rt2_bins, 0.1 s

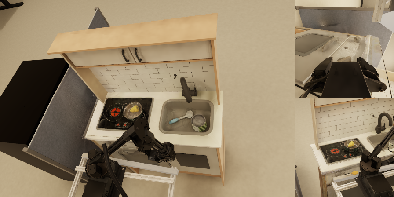R 139 -97 -47, 10 93 -35, -5 35 93, 51. Camera -167 -511 916, 49 39 -78, 25 -92 -30

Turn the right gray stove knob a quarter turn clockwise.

0 127 127 129 126 129 130 0
